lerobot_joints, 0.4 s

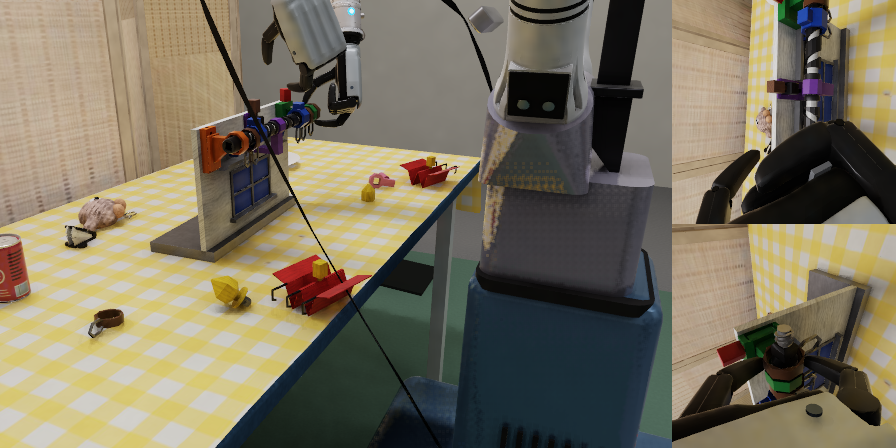R joints 87 -62 9 -63 -23 -67 172, 428 -135 195, 79 27 -55, -58 0 -82, 33, tips -7 73 134, -6 128 140, -14 89 85, -32 88 81, -51 93 79. L joints -92 -57 -24 -60 -156 87 1, 378 81 292, 70 -25 -67, -70 -4 -72, 39, tips 13 65 135, 15 126 141, 20 86 84, 37 87 77, 55 94 72. Camera -49 878 391, 36 -86 -35, -92 -39 0
{"right_j1.pos": 87.3, "right_j2.pos": -61.8, "right_j3.pos": 8.5, "right_j4.pos": -62.6, "right_j5.pos": -23.3, "right_j6.pos": -66.9, "right_j7.pos": 172.2, "right_grip.pos": 32, "right_thumb_x.pos": -7.2, "right_thumb_y.pos": 72.7, "right_thumb_z.pos": 133.6, "right_index_x.pos": -5.6, "right_index_y.pos": 127.8, "right_index_z.pos": 140.5, "right_middle_x.pos": -13.9, "right_middle_y.pos": 88.6, "right_middle_z.pos": 85.5, "right_ring_x.pos": -31.9, "right_ring_y.pos": 88.0, "right_ring_z.pos": 81.1, "right_little_x.pos": -51.1, "right_little_y.pos": 93.5, "right_little_z.pos": 78.8, "left_j1.pos": -91.9, "left_j2.pos": -56.6, "left_j3.pos": -23.9, "left_j4.pos": -60.0, "left_j5.pos": -156.3, "left_j6.pos": 87.2, "left_j7.pos": 1.1, "left_grip.pos": 38, "left_thumb_x.pos": 13.2, "left_thumb_y.pos": 65.2, "left_thumb_z.pos": 134.7, "left_index_x.pos": 15.4, "left_index_y.pos": 126.3, "left_index_z.pos": 141.5, "left_middle_x.pos": 20.2, "left_middle_y.pos": 86.1, "left_middle_z.pos": 83.8, "left_ring_x.pos": 37.4, "left_ring_y.pos": 87.4, "left_ring_z.pos": 77.3, "left_little_x.pos": 55.5, "left_little_y.pos": 94.1, "left_little_z.pos": 72.5}

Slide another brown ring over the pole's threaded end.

{"right_j1.pos": 87.5, "right_j2.pos": -62.0, "right_j3.pos": 8.5, "right_j4.pos": -62.5, "right_j5.pos": -23.3, "right_j6.pos": -66.9, "right_j7.pos": 172.3, "right_grip.pos": 30, "right_thumb_x.pos": -7.2, "right_thumb_y.pos": 72.4, "right_thumb_z.pos": 133.6, "right_index_x.pos": -5.6, "right_index_y.pos": 127.5, "right_index_z.pos": 140.4, "right_middle_x.pos": -13.9, "right_middle_y.pos": 88.6, "right_middle_z.pos": 85.4, "right_ring_x.pos": -31.9, "right_ring_y.pos": 88.0, "right_ring_z.pos": 81.1, "right_little_x.pos": -51.1, "right_little_y.pos": 93.5, "right_little_z.pos": 78.7, "left_j1.pos": -91.9, "left_j2.pos": -56.6, "left_j3.pos": -23.9, "left_j4.pos": -60.0, "left_j5.pos": -156.3, "left_j6.pos": 87.2, "left_j7.pos": 1.1, "left_grip.pos": 43, "left_thumb_x.pos": 13.2, "left_thumb_y.pos": 65.4, "left_thumb_z.pos": 134.6, "left_index_x.pos": 15.4, "left_index_y.pos": 126.1, "left_index_z.pos": 141.4, "left_middle_x.pos": 20.2, "left_middle_y.pos": 86.1, "left_middle_z.pos": 83.8, "left_ring_x.pos": 37.4, "left_ring_y.pos": 87.4, "left_ring_z.pos": 77.2, "left_little_x.pos": 55.5, "left_little_y.pos": 94.1, "left_little_z.pos": 72.5}
